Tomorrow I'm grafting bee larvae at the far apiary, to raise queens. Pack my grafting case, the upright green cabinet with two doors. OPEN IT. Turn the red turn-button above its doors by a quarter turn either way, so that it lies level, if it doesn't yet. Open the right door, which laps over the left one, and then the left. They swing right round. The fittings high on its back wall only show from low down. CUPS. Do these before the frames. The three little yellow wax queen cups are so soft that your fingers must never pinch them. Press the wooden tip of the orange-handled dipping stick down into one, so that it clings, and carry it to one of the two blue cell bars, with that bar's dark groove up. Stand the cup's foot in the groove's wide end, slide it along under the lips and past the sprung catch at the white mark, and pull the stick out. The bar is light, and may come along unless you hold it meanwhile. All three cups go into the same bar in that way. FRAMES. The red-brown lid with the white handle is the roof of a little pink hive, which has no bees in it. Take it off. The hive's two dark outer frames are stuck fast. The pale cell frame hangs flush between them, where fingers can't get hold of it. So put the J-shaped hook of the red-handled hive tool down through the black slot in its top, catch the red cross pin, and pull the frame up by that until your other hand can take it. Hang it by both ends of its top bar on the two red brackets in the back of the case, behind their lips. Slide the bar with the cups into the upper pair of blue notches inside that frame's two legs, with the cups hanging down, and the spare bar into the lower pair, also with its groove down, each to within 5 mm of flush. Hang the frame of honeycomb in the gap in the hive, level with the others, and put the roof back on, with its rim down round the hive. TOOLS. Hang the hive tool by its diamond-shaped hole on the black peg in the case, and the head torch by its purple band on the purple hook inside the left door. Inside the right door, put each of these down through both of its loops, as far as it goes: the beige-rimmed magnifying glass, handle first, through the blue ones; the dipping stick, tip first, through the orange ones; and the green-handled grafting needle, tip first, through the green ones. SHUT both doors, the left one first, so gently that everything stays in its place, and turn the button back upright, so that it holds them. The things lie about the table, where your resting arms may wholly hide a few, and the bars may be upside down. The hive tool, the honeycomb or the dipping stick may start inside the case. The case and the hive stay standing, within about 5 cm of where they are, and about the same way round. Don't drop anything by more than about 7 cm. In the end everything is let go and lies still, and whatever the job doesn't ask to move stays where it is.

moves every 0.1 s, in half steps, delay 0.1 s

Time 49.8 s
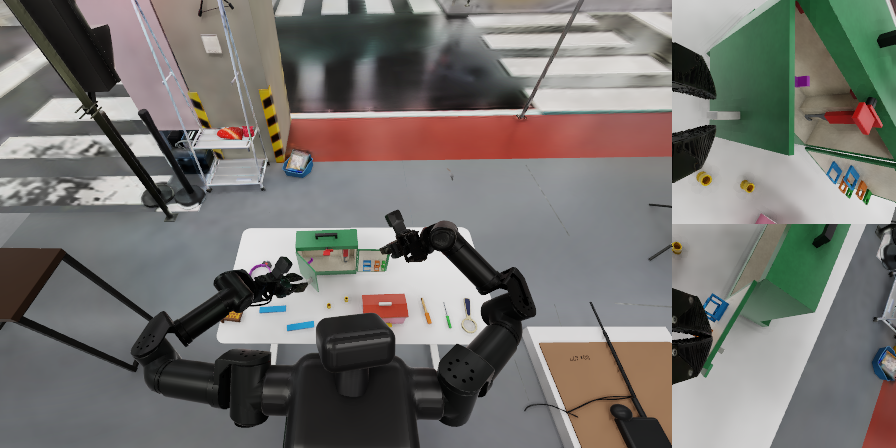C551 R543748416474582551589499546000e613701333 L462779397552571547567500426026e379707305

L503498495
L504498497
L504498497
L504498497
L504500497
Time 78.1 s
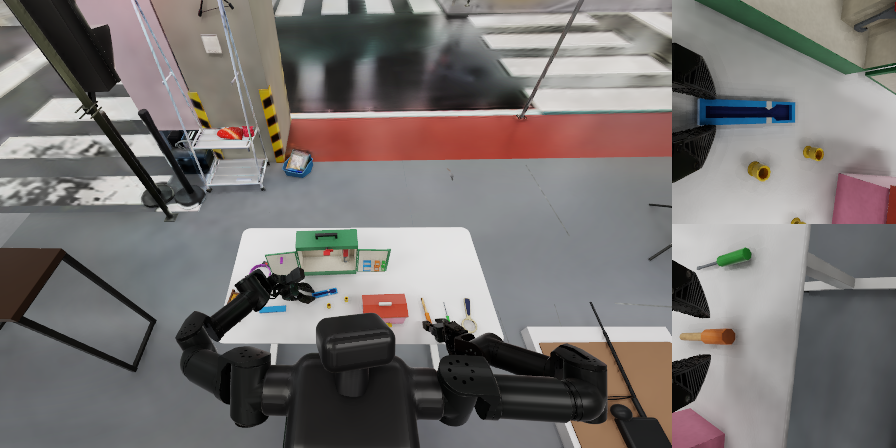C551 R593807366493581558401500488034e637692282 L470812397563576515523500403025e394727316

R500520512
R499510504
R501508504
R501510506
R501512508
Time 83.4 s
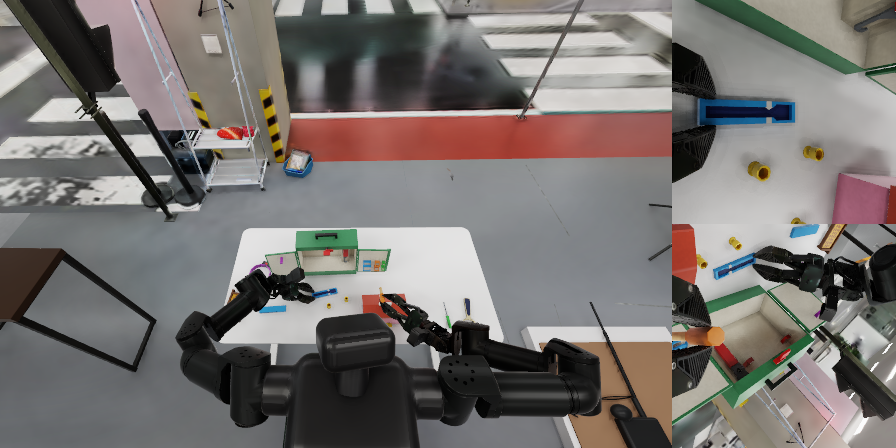C551 R536759370431518570542432560017e636694286 L470812397563576515523500403025e394727316

R457502495477520520490
R455506495477520518490
R457512495476520516490e487538534
R454516493474518514490e483544535
R455518497472520515490
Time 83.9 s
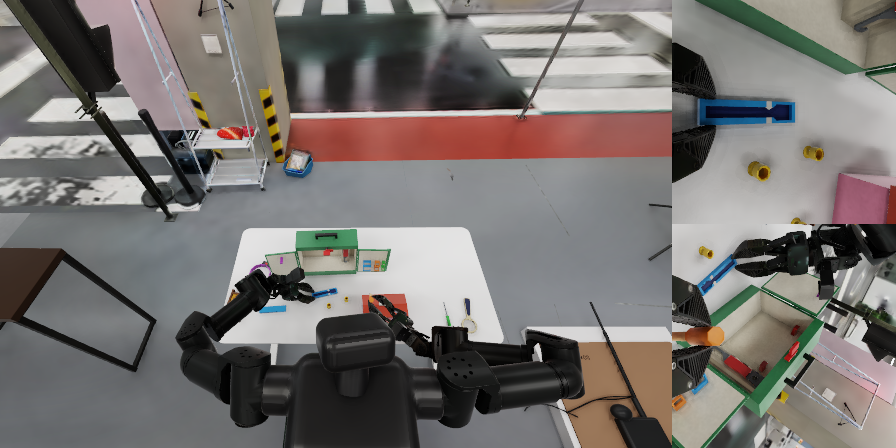C551 R526761369442525578564454562017e634700295 L470812397563576515523500403025e394727316

R453520497474518514490
R451526496474516512490
R455536497471518509490
R453536499469518509490
R458536501473514506490
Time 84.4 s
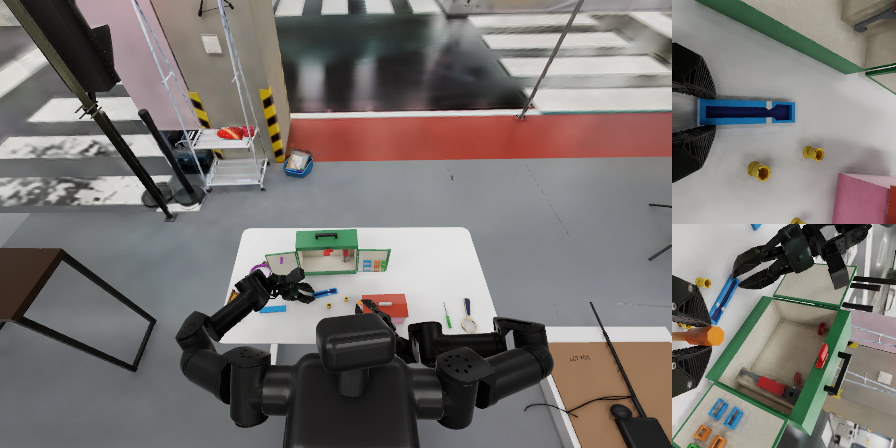C551 R516769369454541579579479558017e626711308 L470812397563576515523500403025e394727316

R464530504479512505490
R472526502481510505490
R484514503490506504490
R488510504494506501490
R488514500490506502490
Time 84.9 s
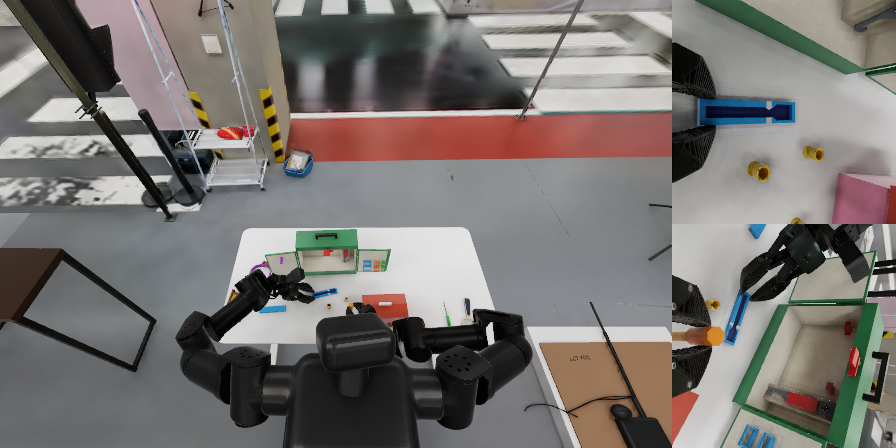C551 R509776369459552575585492552017e619718317 L470812397563576515523500403025e394727316

R484512501490504504490
R490510502492504501490
R490510502494504501490
R488510502494504501490e488518502
R490512502492504501490
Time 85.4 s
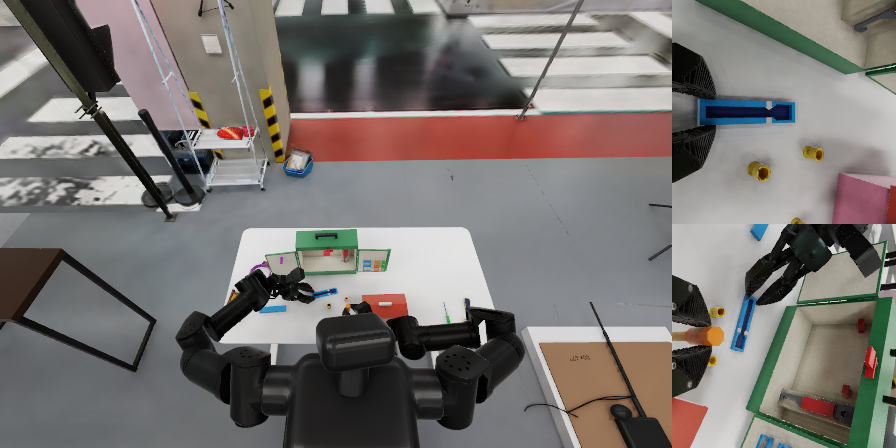C551 R506779368461557572587497550017e615721319 L470812397563576515523500403025e394727316

R492506501494504501490
R496502503
hold
hold
hold
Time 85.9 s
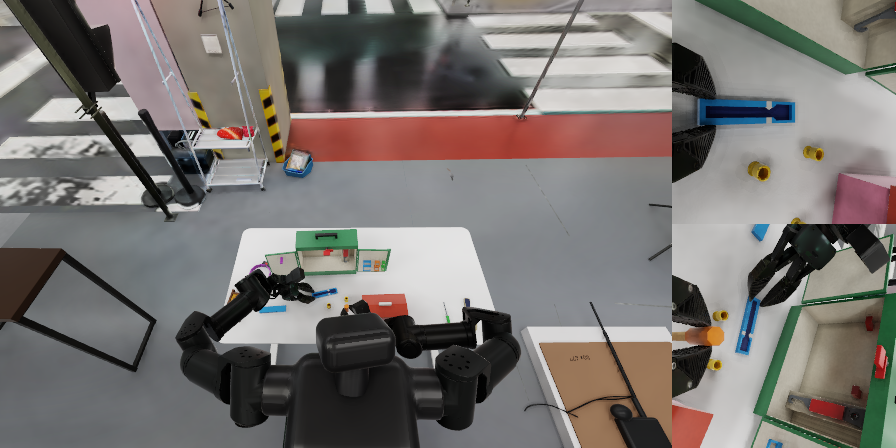C551 R504781368462559571588499548017e613723320 L470812397563576515523500403025e394727316

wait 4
R502506500
R504510497
R503510495
R503514495
R505516495
R505512495
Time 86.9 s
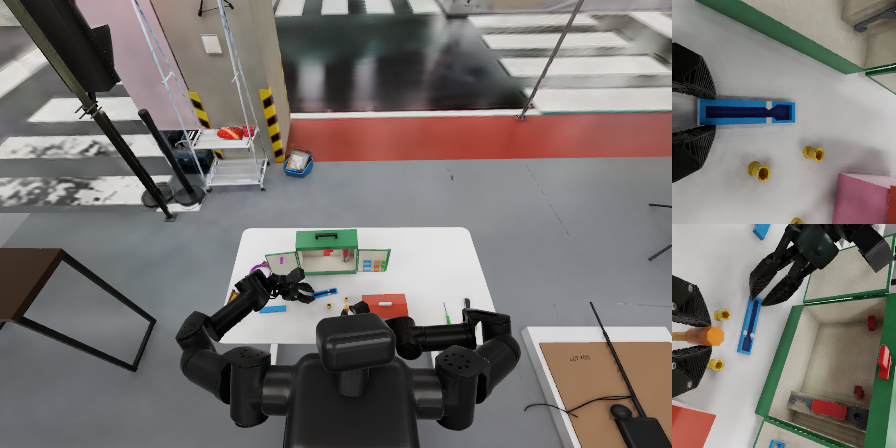C551 R505782368462559571588499548017e613723319 L470812397563576515523500403025e394727316

R504512497
R502514500
R502514498
R499512496
R500514498
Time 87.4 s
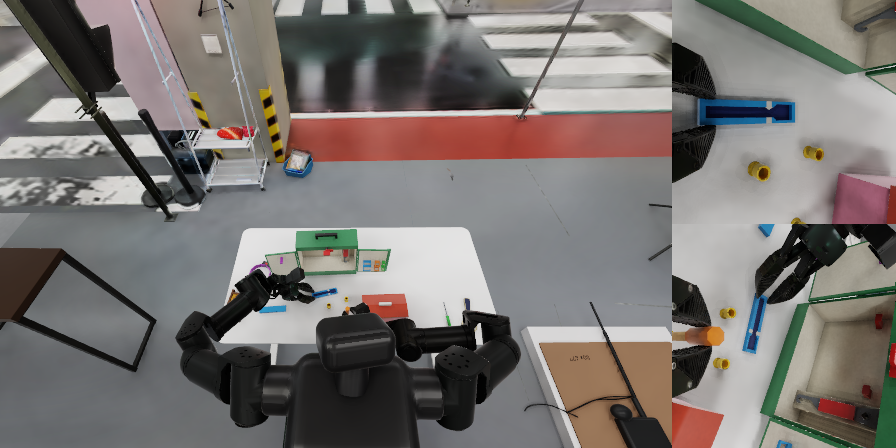C551 R505785368462559571588499547017e613724318 L470812397563576515523500403025e394727316

R500512498
R500512498
R497514496
R499514496
R499514496
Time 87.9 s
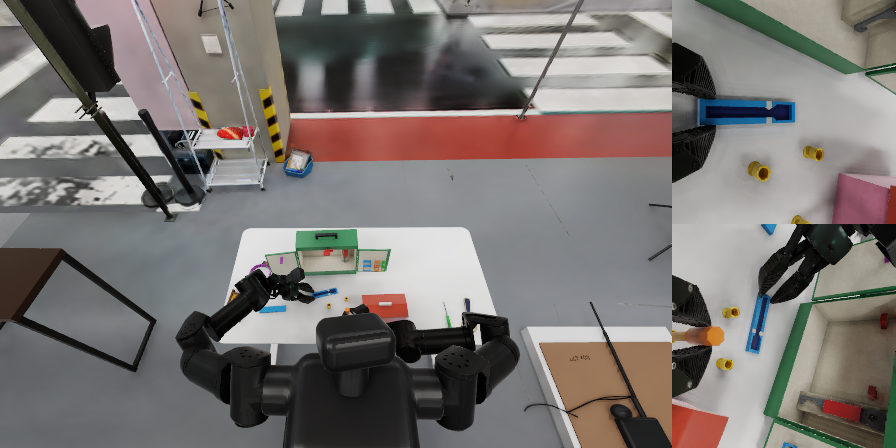C551 R505788368462559571588499547017e613725318 L470812397563576515523500403025e394727316

R500514498
R499514496
R500500500500500500490
R500500500
hold
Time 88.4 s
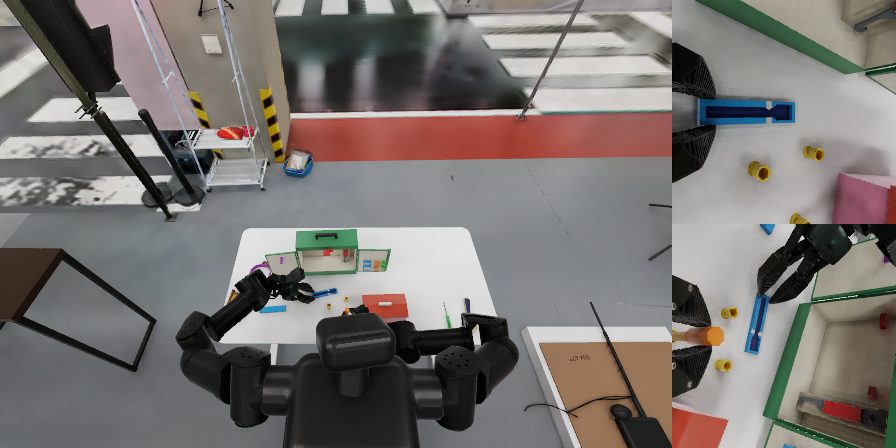C551 R505789369462558572588500547017e612726318 L470812397563576515523500403025e394727316

hold
hold
R495470509
R493438517
R477442546
R470470566
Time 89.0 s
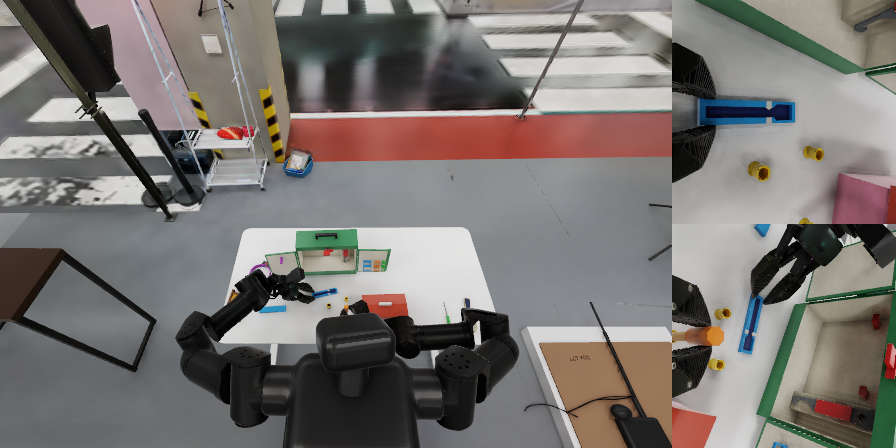C551 R504783371462559571588500547017e612724321 L470812397563576515523500403025e394727316

R474490563
R474492565
R472496567
R472492567e467508524
R477496560e471508519
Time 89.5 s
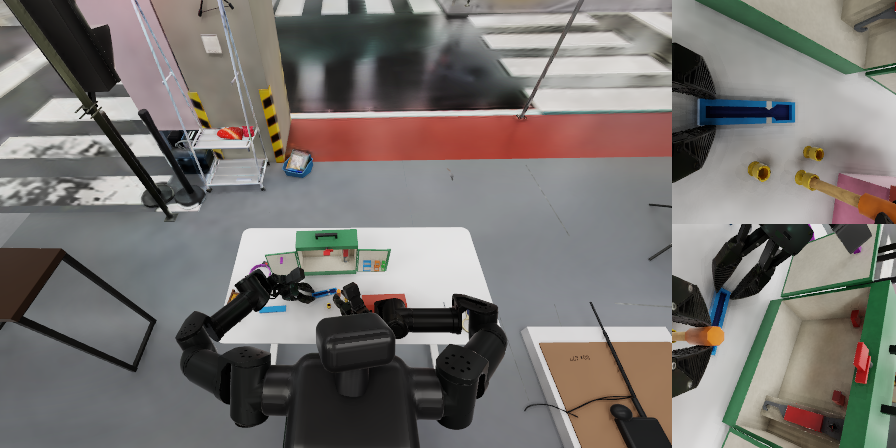C551 R496781386462559571588499548017e605723329 L470812397563576515523500403025e394727316

R478500550
R483500543
R486498537
R492498526
R495504517
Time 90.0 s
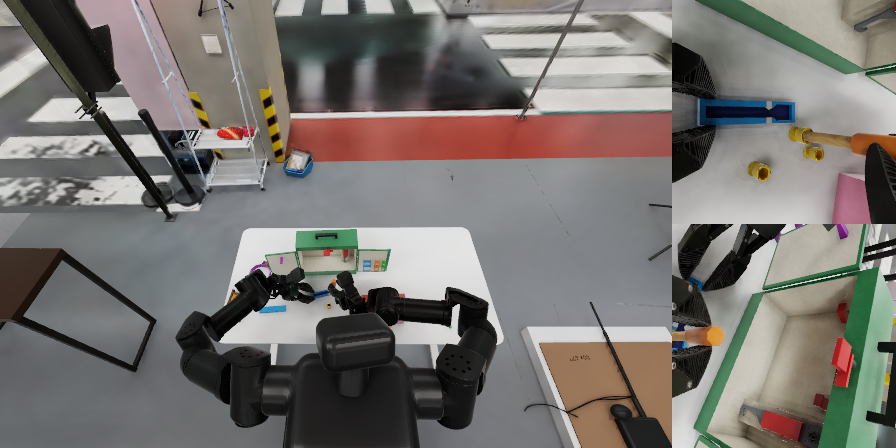C551 R492781397462559571588499547017e599724333 L470812397563576515523500403025e394727316

R496508513
R496510513
R496512511
R497512509
R497512507
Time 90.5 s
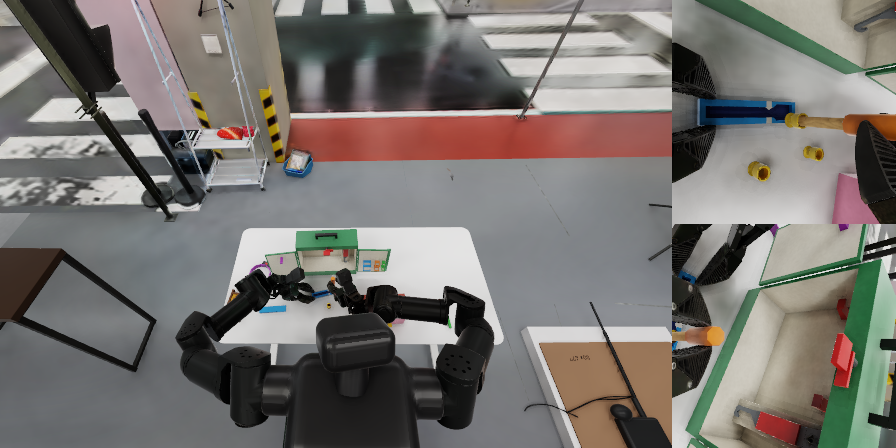C551 R491783400462558572588499547017e597725334 L470812397563576515523500403025e394727316

R497510507
R496506503
hold
hold
hold
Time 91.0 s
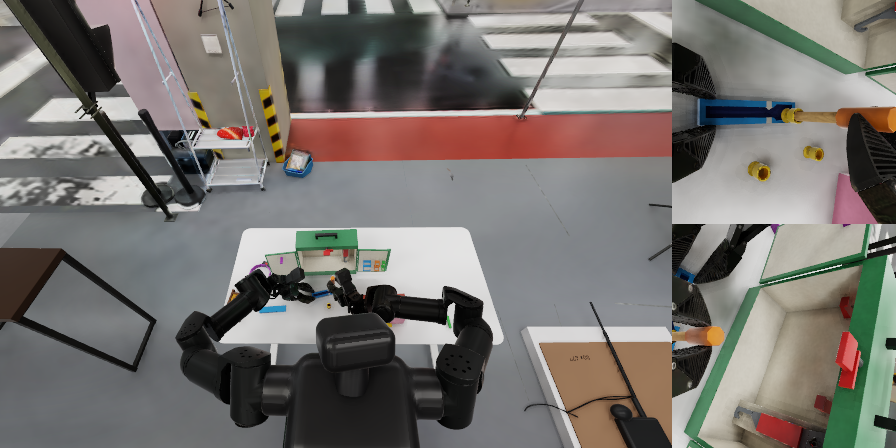C551 R491785401462558572588499547017e596725334 L470812397563576515523500403025e394727316

hold
R498504502
R497506505
R497510505
R498512500
R500514500
R500512500
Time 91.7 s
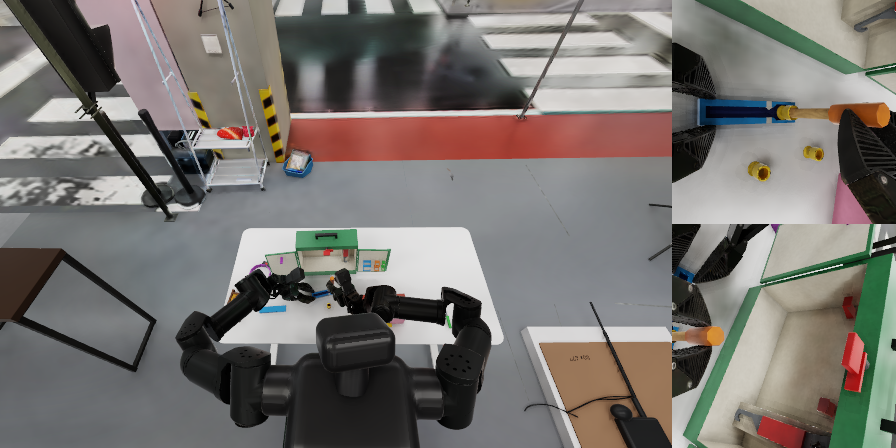C551 R490787402462558572588499547017e595726334 L470812397563576515523500403025e394727316

R500512500
R500512500
R502510498
R500500500
R500500500500500500490
